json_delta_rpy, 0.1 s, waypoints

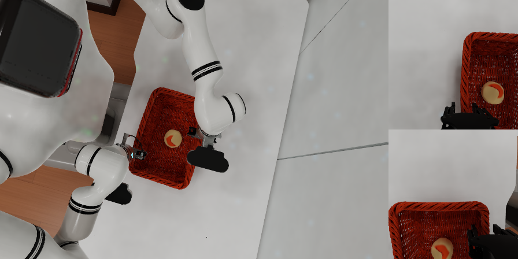R 122 -82 73, -6 15 -99, -100 7 7, 43. L 316 6 75, -7 1 -100, -99 7 7, 42. Camera 320 -104 892, -4 16 -99, 97 23 0

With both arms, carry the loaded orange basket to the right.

{"right": {"position": {"x": 0.2, "y": -0.3, "z": -0.5}, "rotation": {"roll": -0.1, "pitch": 0.0, "yaw": -0.2}, "grip": 0.68}, "left": {"position": {"x": 0.2, "y": 1.6, "z": -1.8}, "rotation": {"roll": -0.2, "pitch": 0.2, "yaw": 0.4}, "grip": 0.67}}
